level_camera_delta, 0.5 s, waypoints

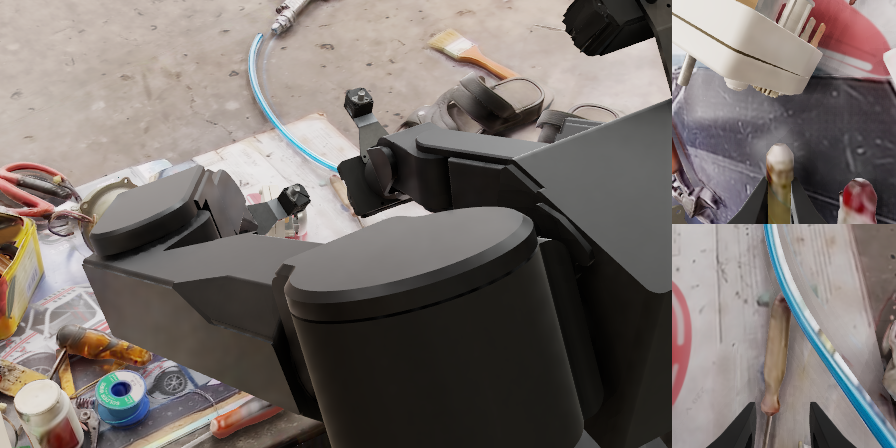R 33 907 1068, -28 79 54, 89 0 47, 29. L -130 924 967, -6 86 51, 53 46 -72, 11. Camera 945, 0 67 75, 100 0 0

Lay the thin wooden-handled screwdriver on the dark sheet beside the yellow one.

R495496501500500501501 L496494498500500500515
